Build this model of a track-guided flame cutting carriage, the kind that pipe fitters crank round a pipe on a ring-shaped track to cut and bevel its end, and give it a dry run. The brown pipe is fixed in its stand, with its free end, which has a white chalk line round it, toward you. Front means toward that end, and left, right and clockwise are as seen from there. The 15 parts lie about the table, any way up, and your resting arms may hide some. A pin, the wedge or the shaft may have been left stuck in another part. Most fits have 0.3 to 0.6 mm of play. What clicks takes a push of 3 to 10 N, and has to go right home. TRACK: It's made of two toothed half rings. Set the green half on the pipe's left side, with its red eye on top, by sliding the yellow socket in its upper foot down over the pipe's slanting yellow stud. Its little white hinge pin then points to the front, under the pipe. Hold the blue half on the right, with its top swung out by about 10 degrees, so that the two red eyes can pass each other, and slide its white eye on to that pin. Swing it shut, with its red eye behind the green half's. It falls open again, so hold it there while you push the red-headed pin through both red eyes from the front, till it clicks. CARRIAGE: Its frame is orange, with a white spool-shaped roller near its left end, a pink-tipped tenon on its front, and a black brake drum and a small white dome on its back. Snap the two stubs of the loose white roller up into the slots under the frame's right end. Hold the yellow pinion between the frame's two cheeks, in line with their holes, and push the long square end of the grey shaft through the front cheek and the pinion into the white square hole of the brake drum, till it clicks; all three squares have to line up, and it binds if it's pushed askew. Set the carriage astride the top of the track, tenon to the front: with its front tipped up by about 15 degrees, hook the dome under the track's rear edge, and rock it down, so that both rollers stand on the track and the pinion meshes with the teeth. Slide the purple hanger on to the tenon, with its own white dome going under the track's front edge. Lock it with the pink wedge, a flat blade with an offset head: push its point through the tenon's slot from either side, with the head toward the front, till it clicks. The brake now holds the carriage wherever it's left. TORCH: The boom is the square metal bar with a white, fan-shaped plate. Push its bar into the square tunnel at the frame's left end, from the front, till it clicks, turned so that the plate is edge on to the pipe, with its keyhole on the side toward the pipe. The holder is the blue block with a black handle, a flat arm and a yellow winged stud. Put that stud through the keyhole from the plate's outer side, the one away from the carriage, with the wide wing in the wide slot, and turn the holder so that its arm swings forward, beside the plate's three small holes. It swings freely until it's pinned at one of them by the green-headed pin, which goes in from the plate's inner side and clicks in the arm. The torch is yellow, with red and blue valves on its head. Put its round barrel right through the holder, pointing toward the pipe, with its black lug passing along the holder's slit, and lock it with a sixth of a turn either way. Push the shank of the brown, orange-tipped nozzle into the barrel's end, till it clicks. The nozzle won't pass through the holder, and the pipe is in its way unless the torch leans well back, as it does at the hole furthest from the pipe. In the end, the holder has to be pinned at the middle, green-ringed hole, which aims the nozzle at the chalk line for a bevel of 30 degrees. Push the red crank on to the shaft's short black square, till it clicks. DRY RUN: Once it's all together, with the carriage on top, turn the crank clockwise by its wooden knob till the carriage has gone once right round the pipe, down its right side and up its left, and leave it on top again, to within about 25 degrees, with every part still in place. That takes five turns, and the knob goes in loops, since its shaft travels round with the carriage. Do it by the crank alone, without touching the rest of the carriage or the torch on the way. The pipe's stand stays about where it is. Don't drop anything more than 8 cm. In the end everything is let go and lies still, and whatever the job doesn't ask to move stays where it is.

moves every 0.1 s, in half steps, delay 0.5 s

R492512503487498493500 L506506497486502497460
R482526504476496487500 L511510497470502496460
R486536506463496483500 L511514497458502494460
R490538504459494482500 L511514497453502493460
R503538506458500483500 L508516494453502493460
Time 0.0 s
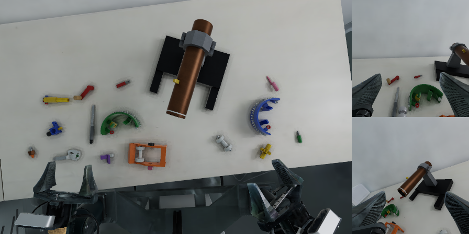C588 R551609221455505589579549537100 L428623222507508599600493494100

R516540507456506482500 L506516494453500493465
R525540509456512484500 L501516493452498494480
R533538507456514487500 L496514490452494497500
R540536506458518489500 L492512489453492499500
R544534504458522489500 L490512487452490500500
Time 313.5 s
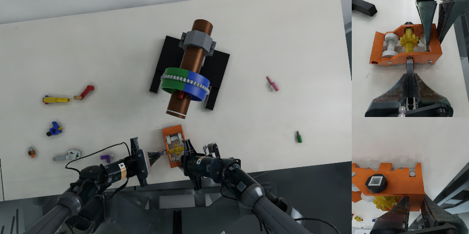C588 R502667210453587487524499403018 L481667220568571517522502403012

hold
L504498501500498500507
L510498501
L511500503
L511498503
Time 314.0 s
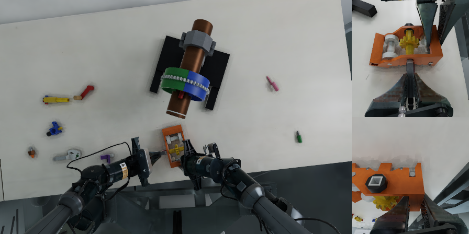C588 R502667210453587487524499403018 L482667220568571517522502403012

L513498504
L517498506
L521498504
L524498504
R496500499 L527496504
R494500497 L530496504
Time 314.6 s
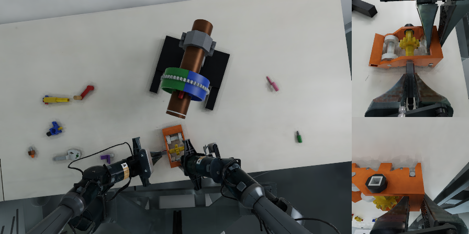C588 R502667211453587487524499403018 L483667220568571518523502403012

R493500496 L531496506496500496500
R493500496 L534494506496500493500
R492500494 L531496503496500490500
R492500494 L527496499499500487500
R492500494 L527494501501502490500
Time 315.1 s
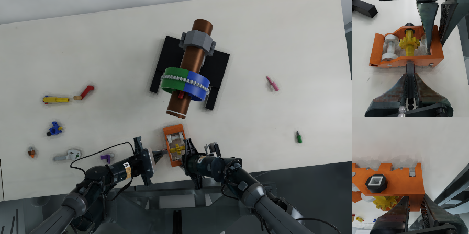C588 R503667211453587488523499403018 L484667221566573519523504403012

R492500494 L523492503504504493500
R490500493 L520490503501504496500
R490498493 L520488503499504499500
R490500493 L520486503496500499500
R490500493 L520484500492498497500
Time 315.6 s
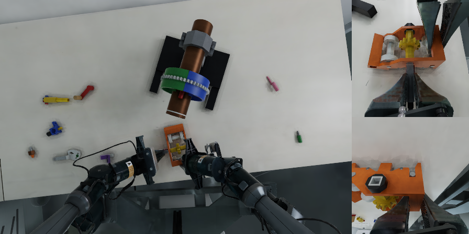C588 R503667211453588488523499403018 L486668222566573519523505403012

R490500493 L518484499490496493500
R490500493 L520484497490496490500
R490498493 L520488497496498487500
R490500493 L518488496497498486500
R490500493 L518488499501502487500
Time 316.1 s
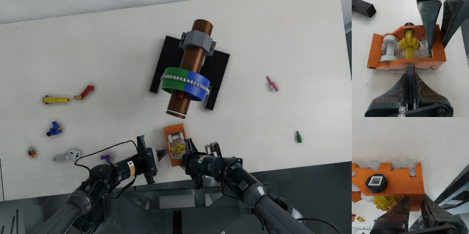C588 R503667211453588488523499403018 L486669222565574518523504403012

R490500493 L516488499503504492500
R492500494 L506488497501504493500
R492500494 L499488496501502493500
R492500494 L496488496501502493500
R492500494 L493490493500502494500
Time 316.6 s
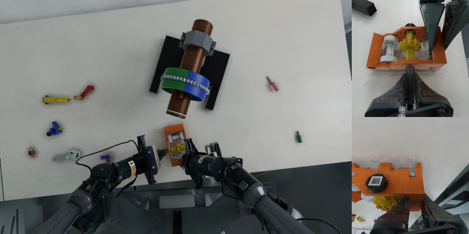C588 R503667211453588488523499403018 L487668222565574518524502403012

R496500496 L490490493
L487490493
L489490494
L493490496
R504500501 L496490499
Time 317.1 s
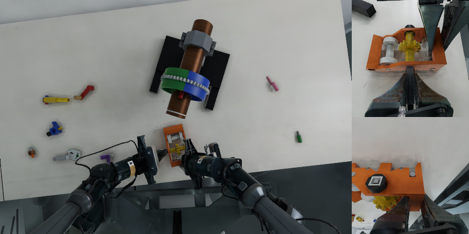C588 R502667211453587488523499403018 L486668221566573517523502403012

R506500503 L496490499
R506500503 L496490499
L496490499
L499492499
R504502501 L499494499
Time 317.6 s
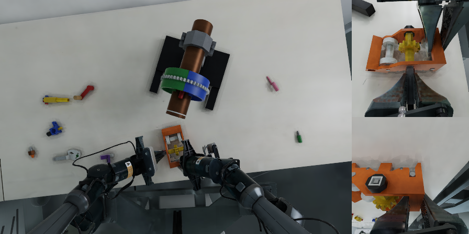C588 R501666210453587487524499403018 L485668220567573516523501403012

R504502501
R506502503
R507504501
R504504501
R504504501
R504504501
